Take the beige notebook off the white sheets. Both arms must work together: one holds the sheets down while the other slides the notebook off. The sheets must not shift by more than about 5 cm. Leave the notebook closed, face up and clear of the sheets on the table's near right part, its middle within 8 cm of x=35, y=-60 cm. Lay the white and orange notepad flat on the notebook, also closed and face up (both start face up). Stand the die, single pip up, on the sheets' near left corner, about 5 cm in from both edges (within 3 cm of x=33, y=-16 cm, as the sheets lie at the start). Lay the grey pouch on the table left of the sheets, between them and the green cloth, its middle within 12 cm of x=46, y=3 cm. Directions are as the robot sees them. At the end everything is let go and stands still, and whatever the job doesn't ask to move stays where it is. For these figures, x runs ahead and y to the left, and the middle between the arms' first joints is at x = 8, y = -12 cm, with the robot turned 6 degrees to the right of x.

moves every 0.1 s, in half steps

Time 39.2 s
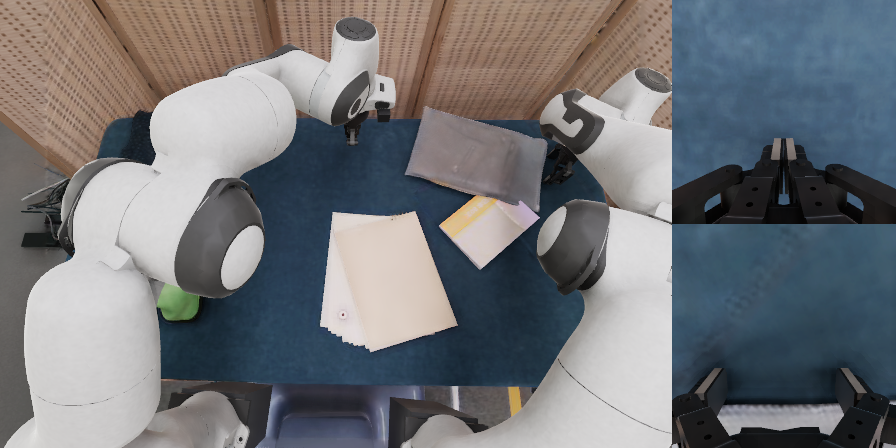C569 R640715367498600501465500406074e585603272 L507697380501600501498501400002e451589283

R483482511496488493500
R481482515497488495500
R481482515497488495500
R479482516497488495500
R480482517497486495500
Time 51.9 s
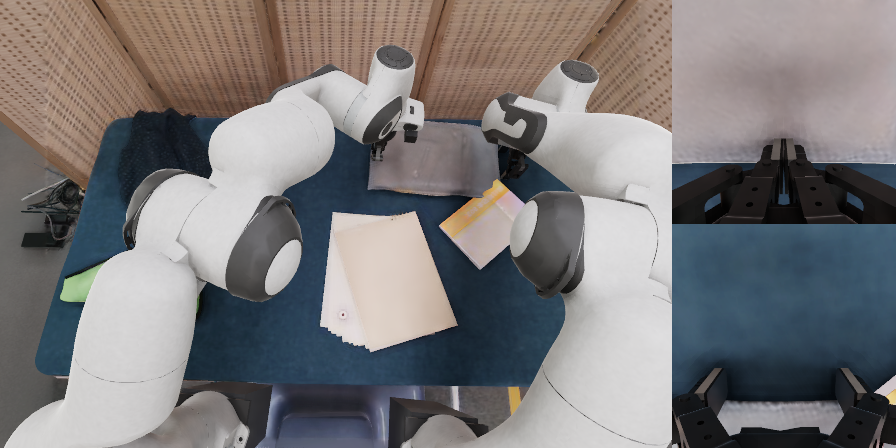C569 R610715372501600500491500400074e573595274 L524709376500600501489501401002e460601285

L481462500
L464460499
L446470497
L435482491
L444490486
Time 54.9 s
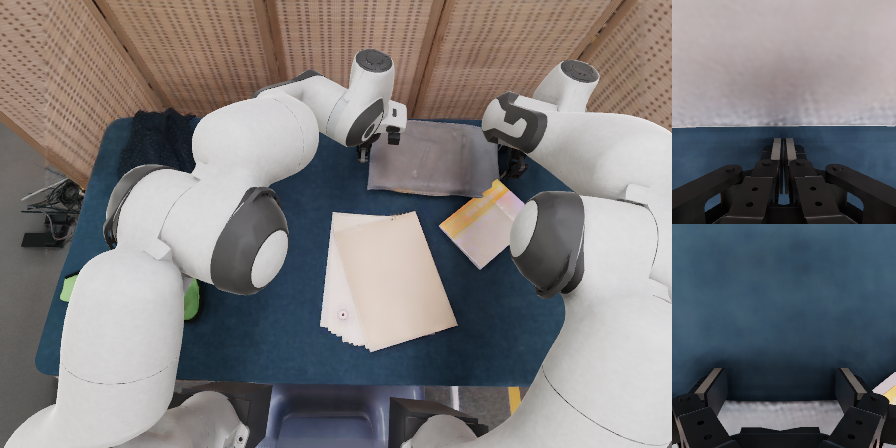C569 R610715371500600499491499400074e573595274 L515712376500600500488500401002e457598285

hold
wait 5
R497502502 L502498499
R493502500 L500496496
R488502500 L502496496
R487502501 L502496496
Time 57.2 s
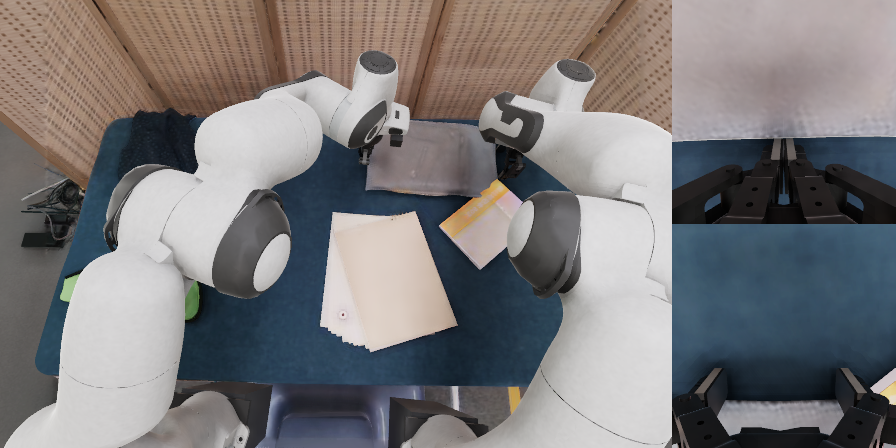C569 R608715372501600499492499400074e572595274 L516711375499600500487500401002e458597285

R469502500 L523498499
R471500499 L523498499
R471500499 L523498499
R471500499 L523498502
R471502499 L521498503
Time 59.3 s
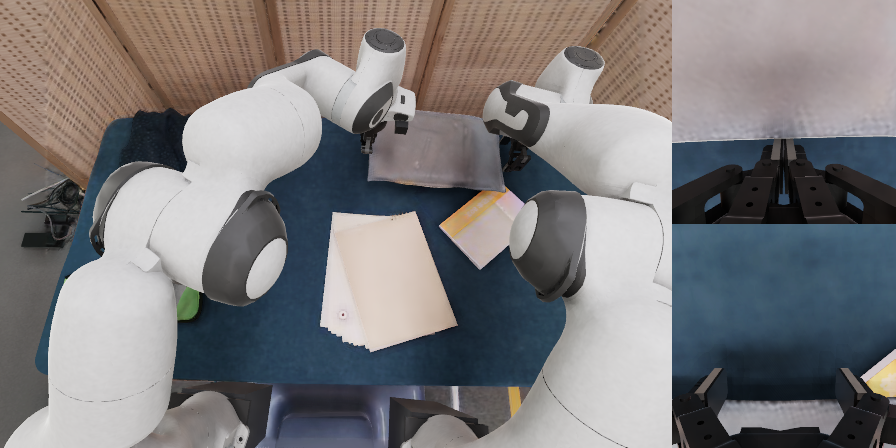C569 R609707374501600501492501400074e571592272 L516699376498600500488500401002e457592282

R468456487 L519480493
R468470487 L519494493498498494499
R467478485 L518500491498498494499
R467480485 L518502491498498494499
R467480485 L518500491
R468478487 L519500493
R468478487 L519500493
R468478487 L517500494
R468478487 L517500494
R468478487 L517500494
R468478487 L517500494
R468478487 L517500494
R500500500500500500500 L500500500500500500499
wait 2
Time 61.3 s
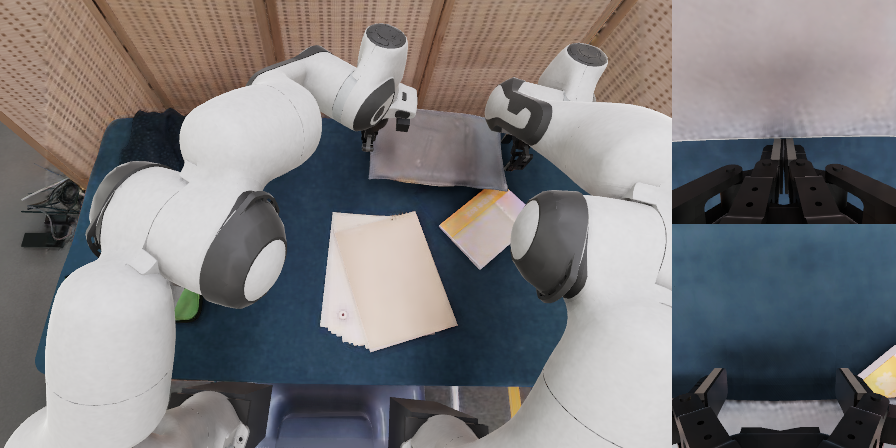C569 R609706374501600500492500400074e571591272 L517697376498600501488500401002e457591282

R497492502
R497494499
R497494499
R499496498
R498498497
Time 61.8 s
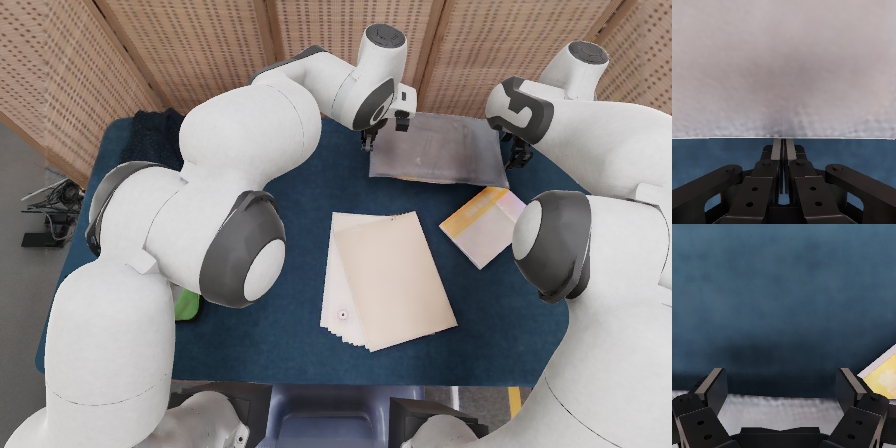C569 R609705374501600501492501400074e572591272 L516697376498600501488500401002e457591282

R500500496
R500500496
R500500496
R500500496
R500500496
R500500496
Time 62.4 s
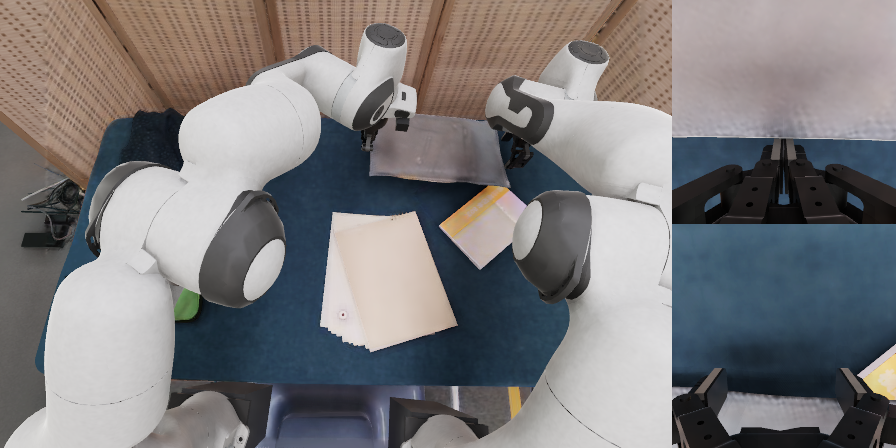C569 R609705374501600501492501400074e572591272 L516697376498600500488500401002e457591282

R500500496
R500500496
R500500496
R492500495 L504504500499496498499
R485500498498502504500 L512506500498492494499
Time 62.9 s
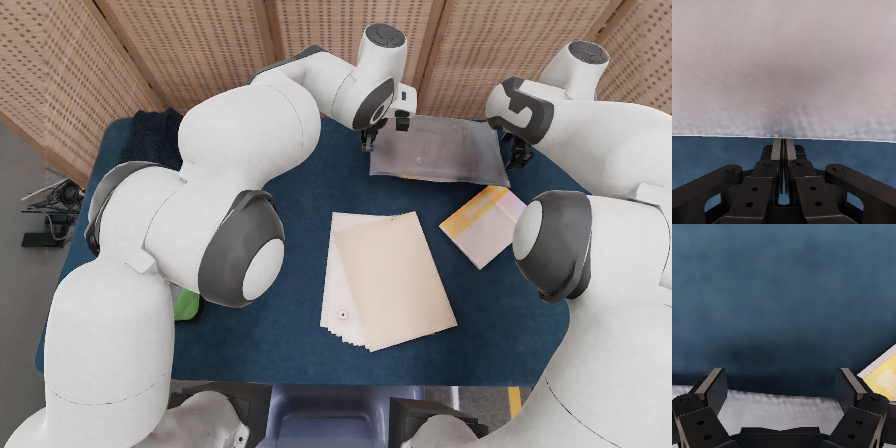C569 R609705374501600501492501400074e572591272 L516697376498600500489500401002e457591282

R477502498 L511508498498492494499
R469504500 L512512497500494496499
R466504503 L507516496
R463504502 L503520493
R456504502 L496524490
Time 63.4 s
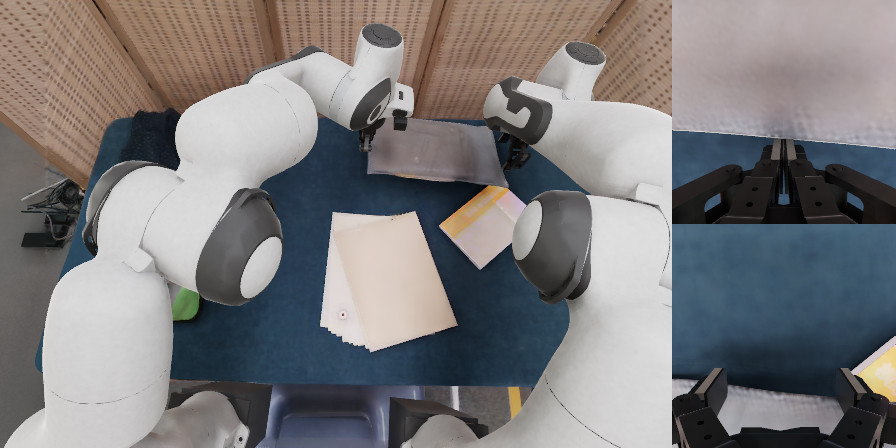C569 R607706374500600500493500400074e571591272 L515698376498600500491499400002e456591282

R452504502 L490524492
R443504503500500500500 L482524490501498494499
R437506505 L476524489501498494499
R429508505 L469522484501498494499
R424510503 L462518481503498493499
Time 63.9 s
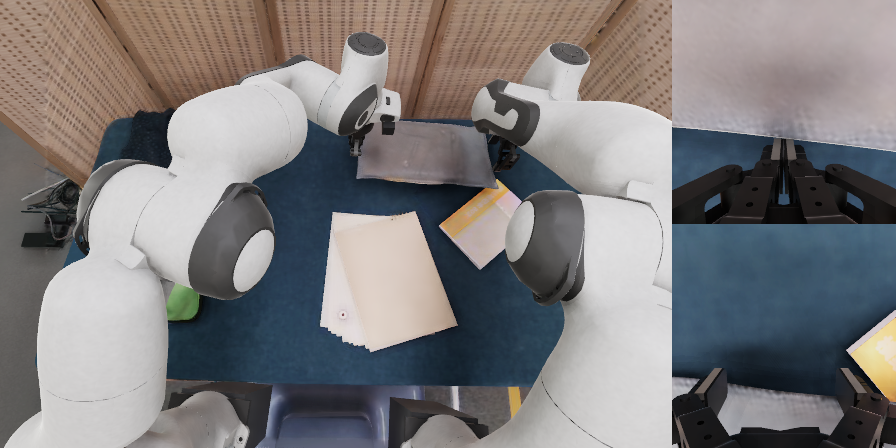C569 R600707373500600499494499400074e569590272 L508703375498600498494498400002e453591283

R418512505503500501500 L456516479504500495499
R414512503 L452514476
R409514503 L448512474502502496499
R409514503503500501500 L446512475
R409514503 L446510475502502496499
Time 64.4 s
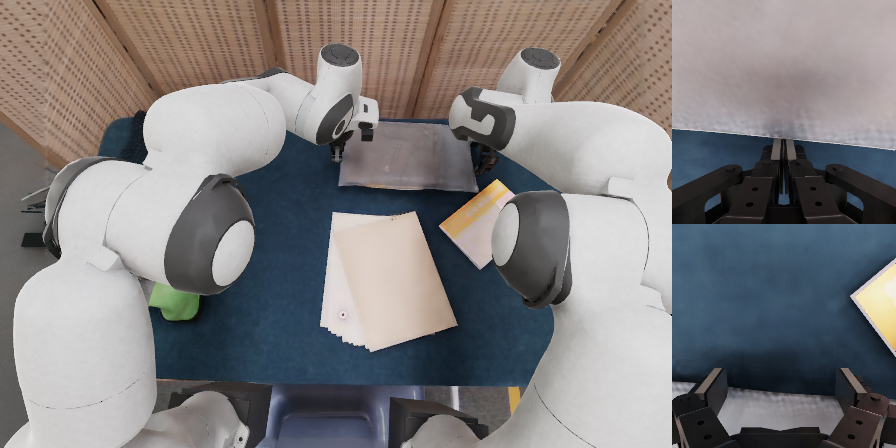C569 R588709373501600499496499400074e564588272 L496707374498600498497498400002e448587283

R411512505504500502500 L448510474504500495499
R411512505 L448508474
R412512504504500502500 L450508473
R430512502 L468504475
R447514503 L486506478
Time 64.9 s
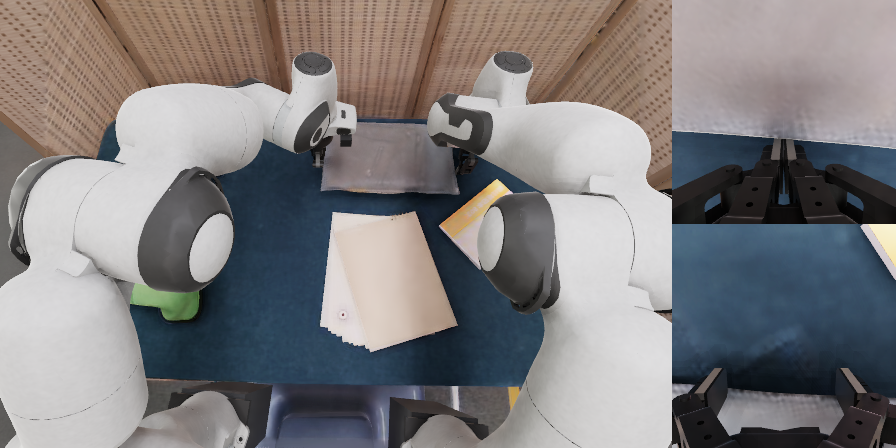C569 R577710373501600500499500400074e561587272 L485709372498600499499499400002e444584281

R464516504 L503508482
R481518503 L505508482
R489518502 L500510486
R499516503 L490508485
R508516502 L481506486
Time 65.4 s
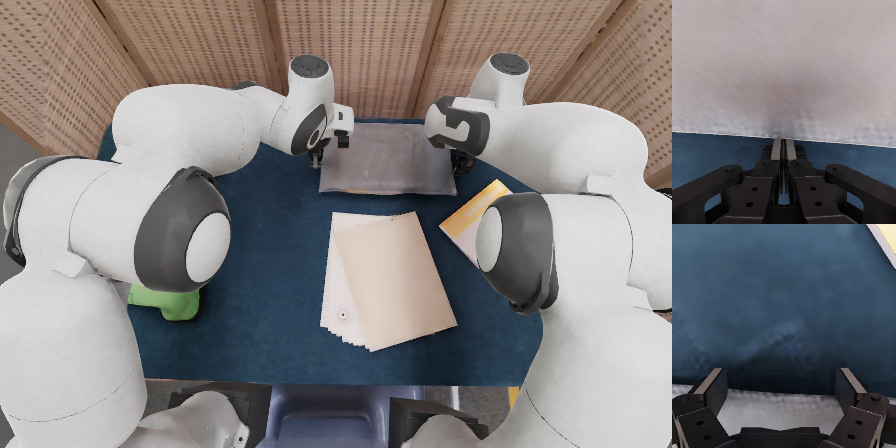C569 R576711373501600500499500400074e560587272 L484710372499600500498500400002e443583281

R508516502 L481504486
R513512499 L476500489
R517508496 L474496493
R522506493 L469492496
R525504494 L467492497
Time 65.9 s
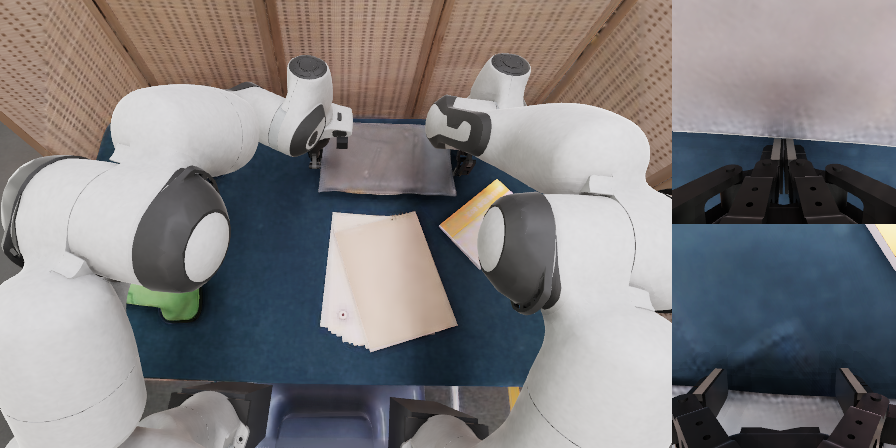C569 R576711373500600500498500400074e561587272 L484710372499600501497501400002e443583281

R524500489 L469488500
R523498488 L470488505
R523496488 L473488506
R522498493 L473490503
R521500496 L475492502
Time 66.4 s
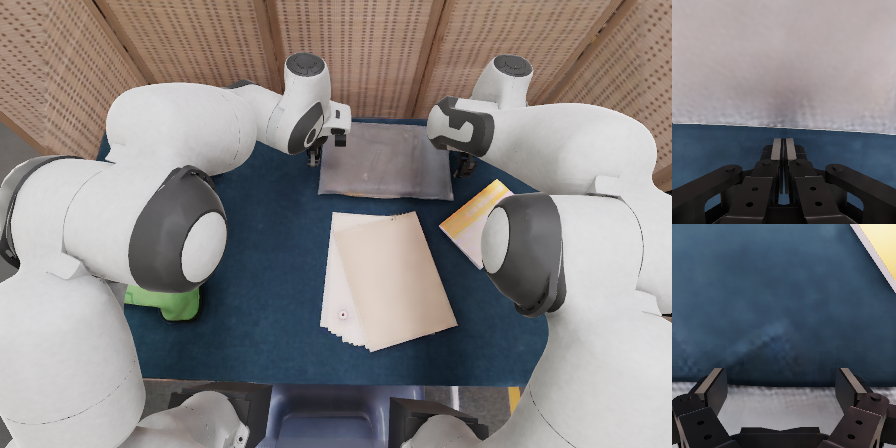C569 R577710371500600499498499400074e561586271 L483708373499600501497501400002e443582281

R522502500 L477494501
R522504500 L477496501
R523504502 L476496499
R520504502 L476496499
R515504502 L477496501
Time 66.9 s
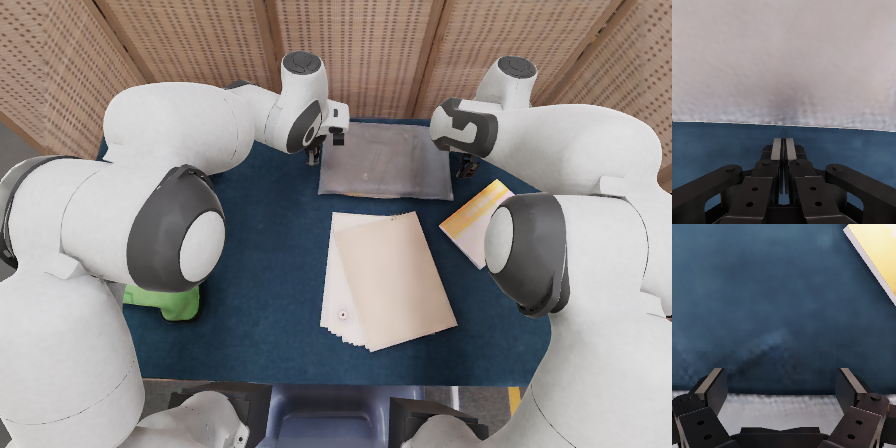C569 R579710371500600500497500400074e561585271 L482708373501600501497501400002e442582281

R508502502 L480498498
L488498496
L496500493
L500500493
L502500492
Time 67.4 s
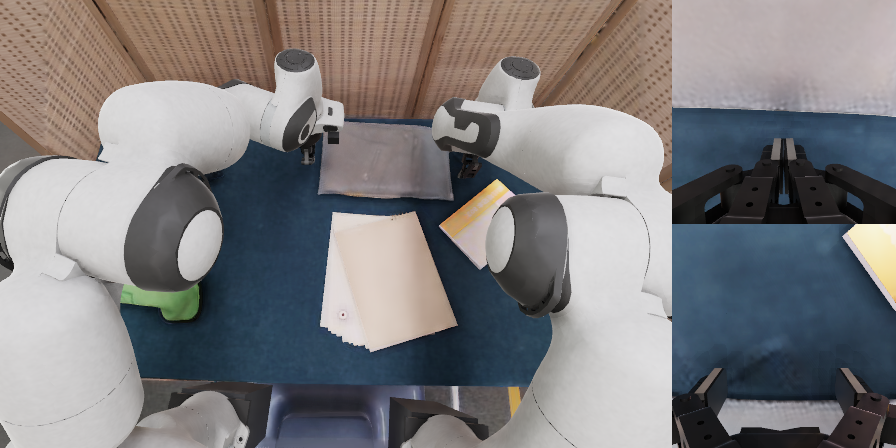C569 R579710371500600500496500400074e562585271 L480708373501600500497500400002e442582281

L501500494
hold
hold
hold
hold
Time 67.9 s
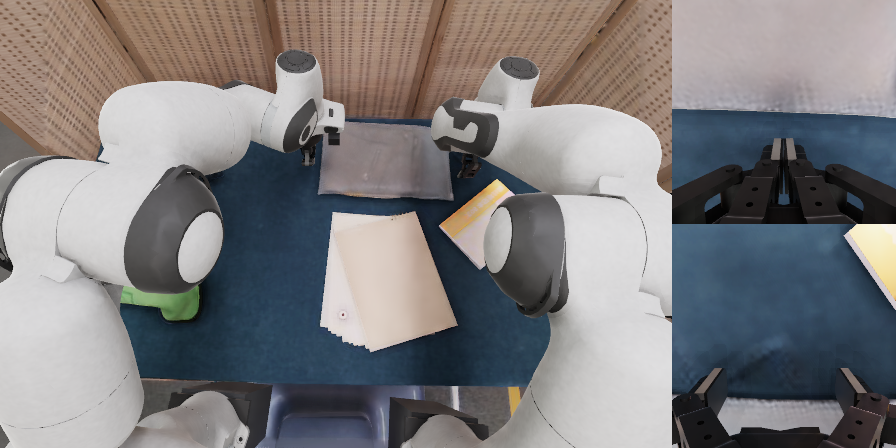C569 R579710371500600500497500400074e561585271 L480708373500600500496500400002e442581280

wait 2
R500506500497500499500 L508504509500502500499
R501512497 L514508515500506500499
R500516496 L517512520
R500522496 L519518526
R500524496 L514522526
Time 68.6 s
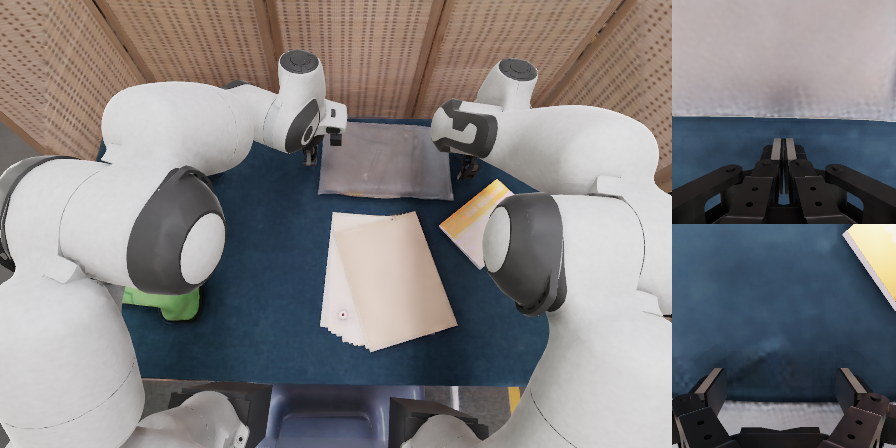C569 R579712370500600500497500400074e561586271 L482707373500600500495500400002e443581280

R501524497 L512528526
R498522501 L508532523
R497520502 L508534523
R495516503 L506532525
R493512504 L506530525
